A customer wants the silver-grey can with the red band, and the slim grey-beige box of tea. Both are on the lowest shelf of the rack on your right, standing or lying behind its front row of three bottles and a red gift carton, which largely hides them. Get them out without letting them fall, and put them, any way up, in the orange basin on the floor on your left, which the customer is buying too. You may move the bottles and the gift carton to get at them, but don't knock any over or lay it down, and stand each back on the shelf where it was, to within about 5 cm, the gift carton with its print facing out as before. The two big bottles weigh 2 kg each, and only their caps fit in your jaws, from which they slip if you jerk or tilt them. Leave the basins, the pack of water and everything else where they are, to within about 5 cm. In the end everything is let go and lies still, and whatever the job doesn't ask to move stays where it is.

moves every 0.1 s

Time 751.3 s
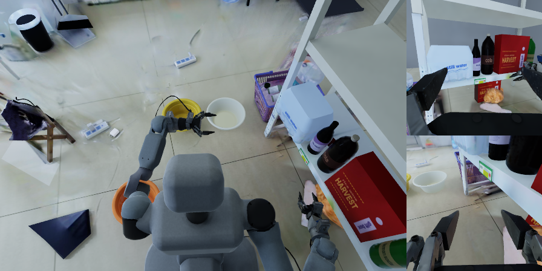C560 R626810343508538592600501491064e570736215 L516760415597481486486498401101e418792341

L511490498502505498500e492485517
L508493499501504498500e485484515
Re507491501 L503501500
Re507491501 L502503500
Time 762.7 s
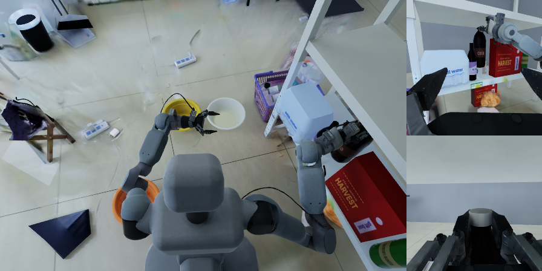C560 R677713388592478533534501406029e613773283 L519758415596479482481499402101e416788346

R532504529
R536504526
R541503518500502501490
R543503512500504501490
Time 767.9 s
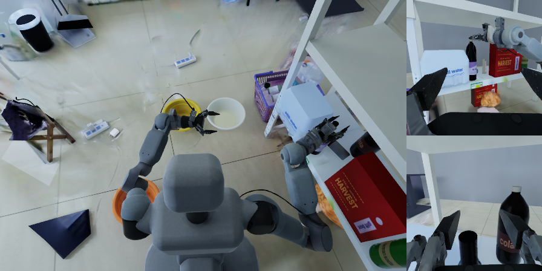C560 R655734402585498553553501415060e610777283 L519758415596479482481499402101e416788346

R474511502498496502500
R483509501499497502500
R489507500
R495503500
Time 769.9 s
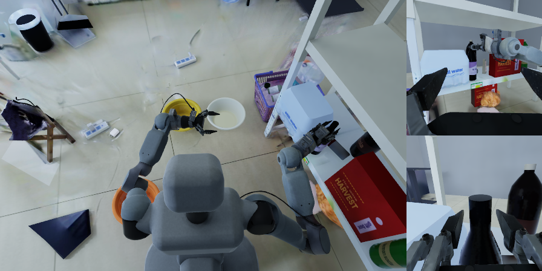C560 R655749407583500555555502417040e608778280 L519758415596479482481499402101e416788346

R499502501499500500460
R499502501499500500470
R500502501499500500474
R500502501499499500474
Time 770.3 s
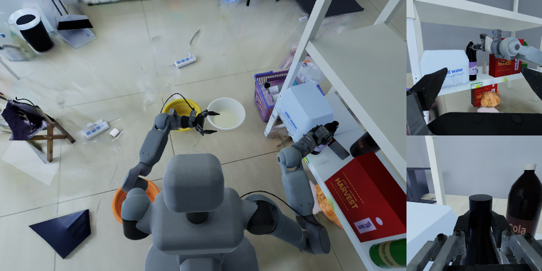C560 R655749407583500555555501417028e608778280 L519758415596479482481499402101e416788346

R500502500499500500474
R500495500
R500489500
R500478500
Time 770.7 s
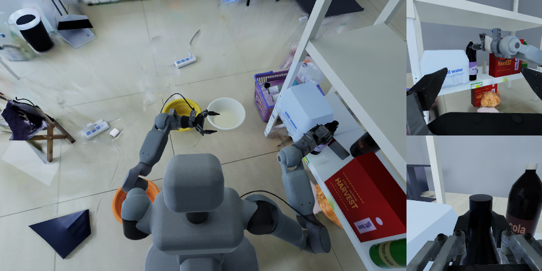C560 R655749407583503555555499417027e609778281 L519758415596479482481499402101e416788346

R500468499
R500459499503500498490
R500457499504500498490
R500462498504500499490
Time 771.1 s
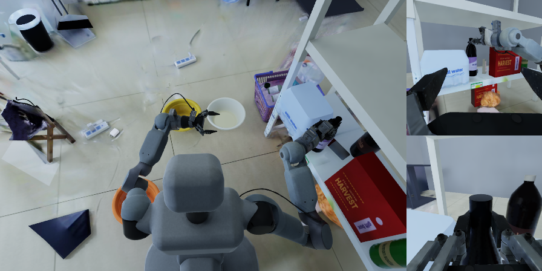C560 R655739407583504555556499417027e611776285 L519758415596479482481499402101e416788346

R499466498504500499490
R500470498503500498490e512486504
R500475498503500498490e513483501
R500481497503500498490
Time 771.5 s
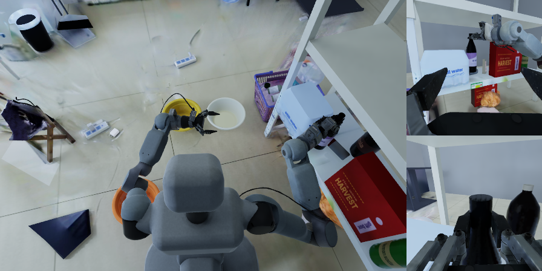C560 R656733407583503556556500417027e615773287 L519758415596479482481499402101e416788346

R499487498
R499488499
R500488499
R500488498503500498490
R500488498503500498490
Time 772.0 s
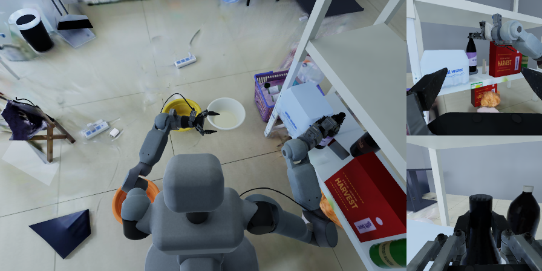C560 R655732407583502556556500417027e615772287 L519758415596479482481499402101e416788346

R500491498
R499495499
R500497500
R500498500
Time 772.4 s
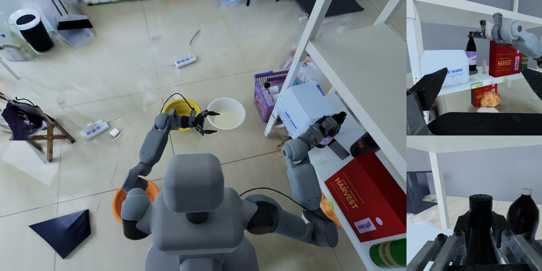C560 R655730407583501556556501417027e615772286 L519758415596479482481499402101e416788346

hold
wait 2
R506500499500501500490
R512500498500502500490
R521500497500503500490
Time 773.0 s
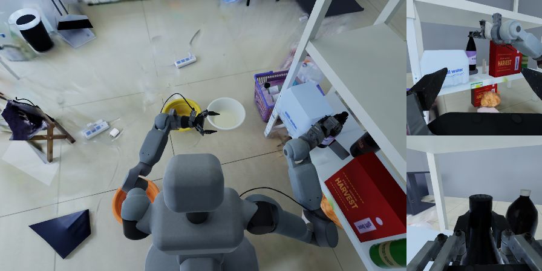C560 R658730407584500555555501416027e615771287 L519758415596479482481499402101e416788346

R526500497499504500490e507489497
R534500499499505500490e510486500
R540501502500505500490
R545503508500505501490
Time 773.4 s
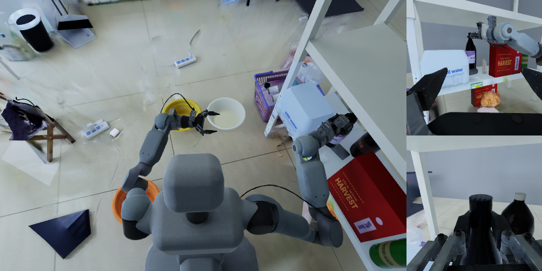C560 R672730407587500550550501413027e618767287 L519758415596479482481499402101e416788346

R548501512500505501490
R546500520500503500490
R543504525499503501490e514476521
R538504528499503501490e513474526
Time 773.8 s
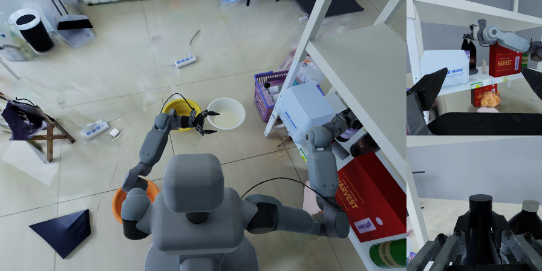C560 R689730416589501546546501411027e623760295 L519758415596479482481499402101e416788346

R533501529499503500490
R531502524500504500490
R531503519500504500490
R525506512499504500490
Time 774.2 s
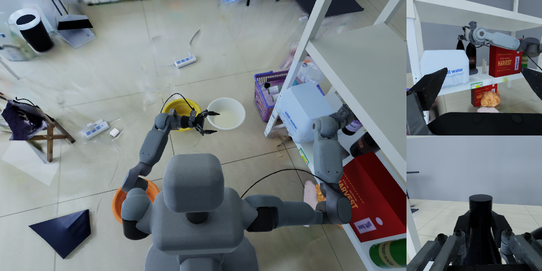C560 R701730426591501542542501409027e625754305 L519758415596479482481499402101e416788346

R520508507500503500490
R511514504
R505519502
R501521501
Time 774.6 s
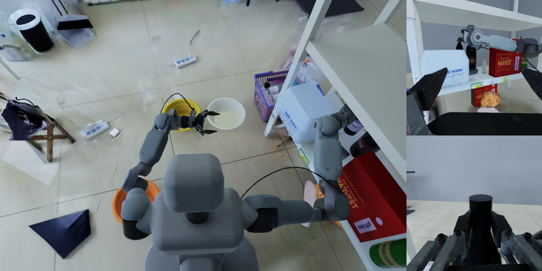C560 R705735427591500541541501409027e624755308 L519758415596479482481499402101e416788346

R500522500
R500522500
R500521500
R500520500
